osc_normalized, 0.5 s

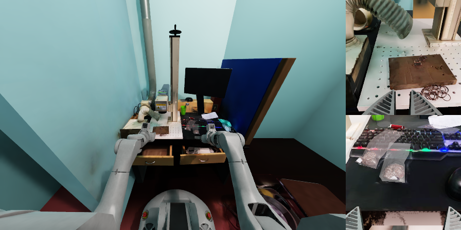R 505 -223 39, 75 1 -66, -1 -100 -2, 119. L 505 200 81, 84 -4 -54, -5 -100 -1, 20. Base. Camera -116 26 608, 87 1 -49, 1 -100 0

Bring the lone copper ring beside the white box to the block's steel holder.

[0.000, 0.000, 0.000, 0.000, 0.000, 0.000, -0.98, -0.008, -0.073, -0.112, -0.003, -0.016, -0.025, 0.65, 0.000, 0.000, 0.000]
